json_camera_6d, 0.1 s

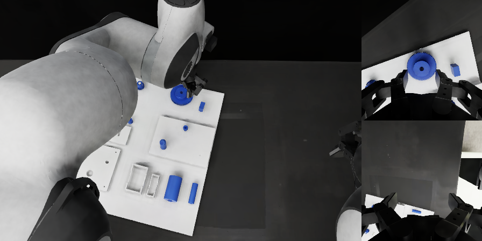R 249 97 507, 0 35 94, 1 94 -35, 85. L 1 -86 857, 0 39 92, 83 52 -22, 47. Camera 822, 0 -38 -93
{"right": {"position": [0.249, 0.097, 0.507], "rotation": [1.000, -0.013, 0.002, 0.013, 0.936, -0.353], "gripper": 0.085}, "left": {"position": [0.001, -0.086, 0.857], "rotation": [0.559, -0.765, 0.320, 0.829, 0.516, -0.215], "gripper": 0.047}}

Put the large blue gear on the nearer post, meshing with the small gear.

{"right": {"position": [0.249, 0.097, 0.507], "rotation": [1.000, -0.013, 0.002, 0.013, 0.936, -0.353], "gripper": 0.085}, "left": {"position": [0.002, -0.080, 0.876], "rotation": [0.560, -0.767, 0.313, 0.829, 0.517, -0.214], "gripper": 0.047}}
